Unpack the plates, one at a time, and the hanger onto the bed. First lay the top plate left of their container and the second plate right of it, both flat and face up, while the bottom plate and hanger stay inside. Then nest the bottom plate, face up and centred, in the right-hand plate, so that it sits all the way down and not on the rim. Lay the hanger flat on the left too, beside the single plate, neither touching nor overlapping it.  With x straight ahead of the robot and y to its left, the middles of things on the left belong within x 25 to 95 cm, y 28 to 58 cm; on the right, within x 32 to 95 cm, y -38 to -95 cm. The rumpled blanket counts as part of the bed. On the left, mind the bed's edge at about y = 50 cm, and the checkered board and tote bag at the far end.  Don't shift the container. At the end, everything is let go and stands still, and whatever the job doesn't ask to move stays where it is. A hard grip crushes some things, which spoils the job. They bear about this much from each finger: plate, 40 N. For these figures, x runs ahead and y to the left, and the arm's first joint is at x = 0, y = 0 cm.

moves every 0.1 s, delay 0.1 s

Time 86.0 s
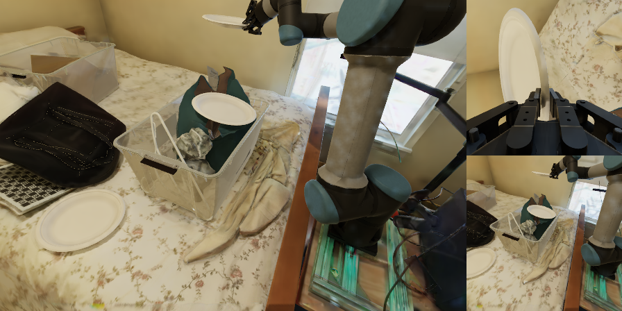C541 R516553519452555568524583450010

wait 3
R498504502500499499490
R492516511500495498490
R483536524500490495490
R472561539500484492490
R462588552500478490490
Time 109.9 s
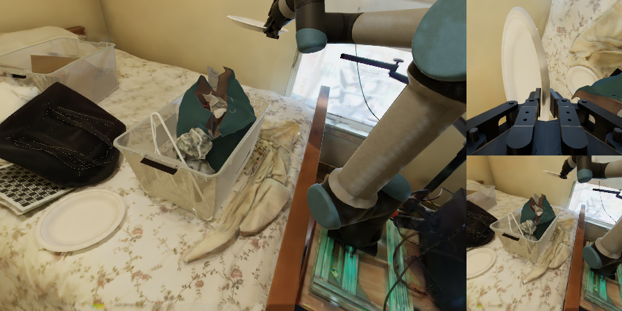C541 R534546482476556579500582442010

R500500500
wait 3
R497503503500499499490
R491508513499495497490
R480517527498490495490
R468528545496484492490
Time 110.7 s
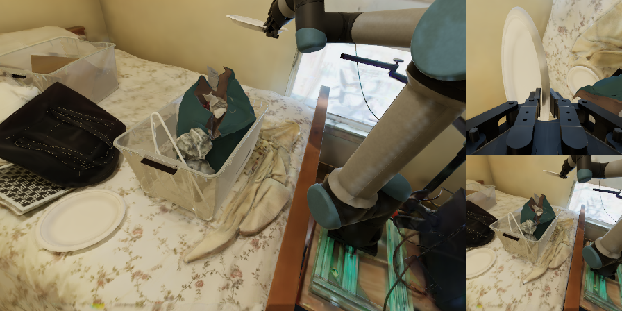C541 R533547483475556579501582443010

R456542563495477489490
R445558579495471487490
R437575591495466486490
R450564573496472489490
R447578578497469489490
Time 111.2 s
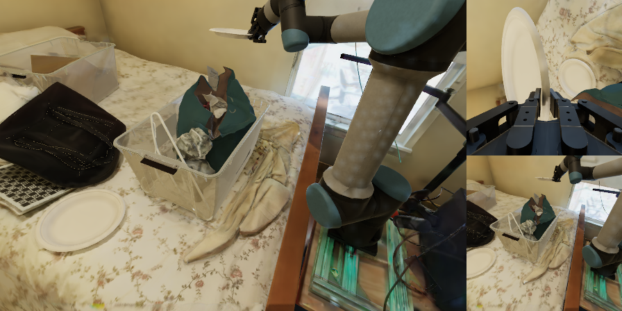C541 R519559502464562569524578443010

R445594581498466490490
R457578564498472492490
R453597569499468493490
R452613569500465495490
R463594554500472496490
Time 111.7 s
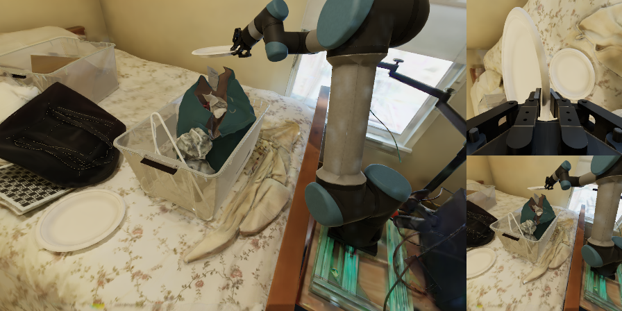C541 R504583524450568554549573453010

R461610554501469498490
R463621550502468499490
R471599538502475500490
R472609535503473501490
R475613529504473503490
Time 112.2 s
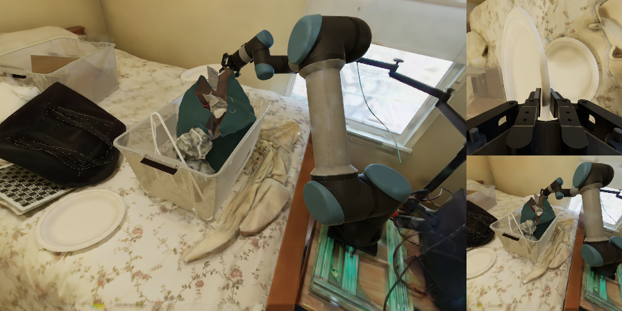C541 R492615540437568537563573473010

R477618525504473504490
R480614519504475505490
R484600513504479505490
R489577508503484504490
R494552504502490502490
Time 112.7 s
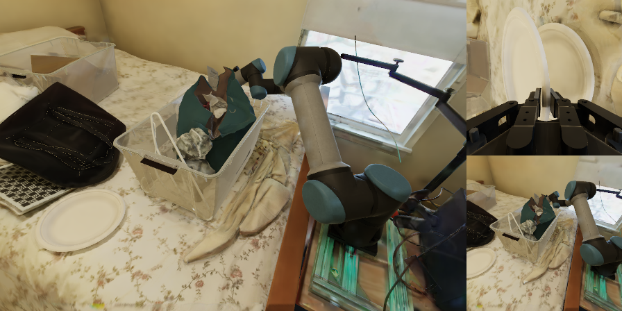C541 R485646547427564522565576493010

R497532502501494501490
R499518501
R500511500
R501507500
R501506500
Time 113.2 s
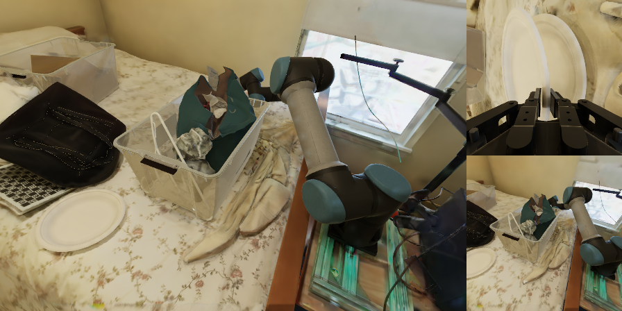C541 R484656548424563518564577499010

R501505500
R501503500
hold
hold
hold
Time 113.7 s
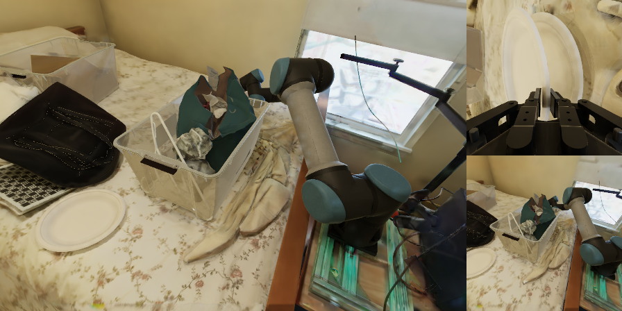C541 R484657548424563518564577499010

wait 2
R500502500
R500505500
R500507500
R500509501500501500490
R500509501
R501508501
R501508501
